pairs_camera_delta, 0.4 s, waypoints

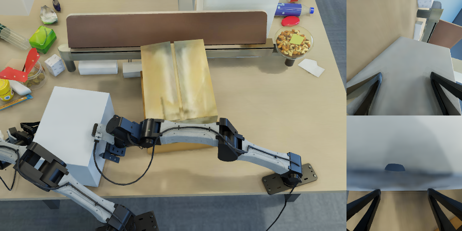R -245 97 1307, -71 14 69, 14 -93 34, 97. L -477 72 1335, 53 -44 72, 3 -85 -53, 98. Camera 1276, 0 -52 -85

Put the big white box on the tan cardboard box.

R: position x=-5 y=-8 z=-13 rotation rx=-0.6 ry=-2.4 rz=+0.8 grip=+1 | L: position x=+9 y=-10 z=-4 rotation rx=+0.0 ry=+0.1 rz=+1.4
